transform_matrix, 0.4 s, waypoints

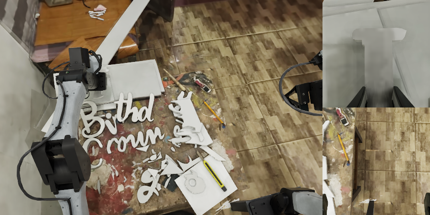R 269 -354 322, 49 1 -87, 1 -100 0, 98. L 594 222 90, 49 -13 -86, -23 -97 2, 27. Camera 96 83 803, 42 -10 -90, -23 -97 0
right matrix: 0.874 0.006 0.486 0.269 0.004 -1.000 0.005 -0.354 0.486 -0.002 -0.874 0.322; gripper: 0.098
left matrix: 0.839 -0.233 0.491 0.594 -0.193 -0.972 -0.132 0.222 0.509 0.016 -0.861 0.090; gripper: 0.027

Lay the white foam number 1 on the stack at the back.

right matrix: 0.873 0.006 0.487 0.269 0.004 -1.000 0.005 -0.354 0.487 -0.002 -0.873 0.322
left matrix: 0.858 -0.051 0.511 0.618 -0.049 -0.999 -0.018 0.239 0.512 -0.009 -0.859 0.053; gripper: 0.020
